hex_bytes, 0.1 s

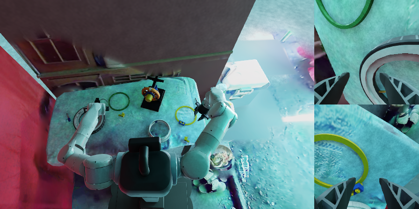R 291 1243 610, -30 94 -16, 48 0 -88, 42. L -449 1235 685, -29 84 47, -3 48 -88, 51. Camera 1320, 0 86 50, 100 0 0

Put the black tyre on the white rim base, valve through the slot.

80080080080080080081071084982979C86F63C647
